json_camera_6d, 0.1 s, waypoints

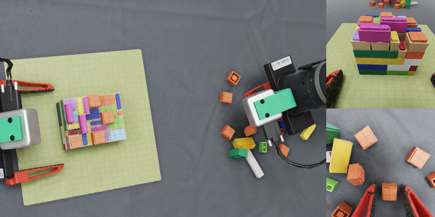R 147 -7 817, -56 17 81, -35 -94 -4, 30. L -153 26 692, 72 -6 69, 14 99 -6, 98. Camera 704, 39 -11 -91
{"right": {"position": [0.147, -0.007, 0.817], "rotation": [-0.754, 0.302, -0.583, -0.346, -0.937, -0.037], "gripper": 0.030}, "left": {"position": [-0.153, 0.026, 0.692], "rotation": [0.679, -0.143, -0.720, 0.144, 0.988, -0.060], "gripper": 0.098}}

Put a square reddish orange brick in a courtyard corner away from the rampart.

{"right": {"position": [0.147, -0.007, 0.818], "rotation": [-0.755, 0.293, -0.587, -0.347, -0.938, -0.023], "gripper": 0.000}, "left": {"position": [-0.157, 0.029, 0.697], "rotation": [0.691, -0.149, -0.707, 0.147, 0.987, -0.064], "gripper": 0.098}}
